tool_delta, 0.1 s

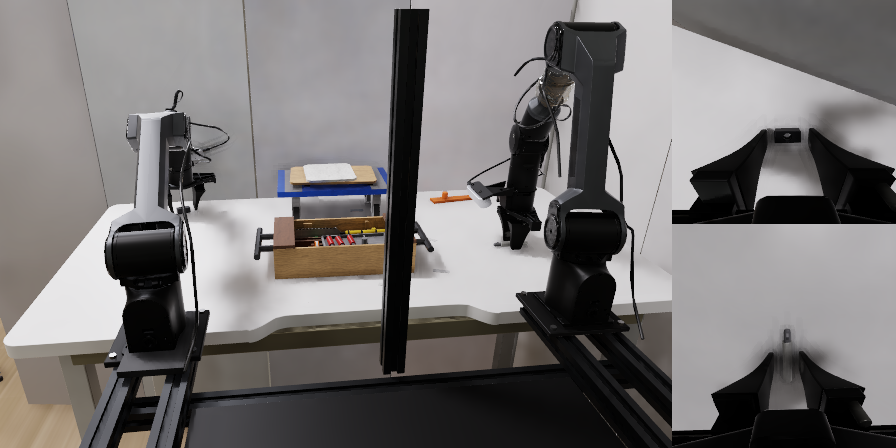R 376 463 961, 0 100 0, -12 0 99, 31. L -380 458 1152, -11 97 24, 89 -1 45, 52. Camera 475, 0 40 92, 100 0 0

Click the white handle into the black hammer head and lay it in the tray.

R500500500500500500497 L500500500500500500497
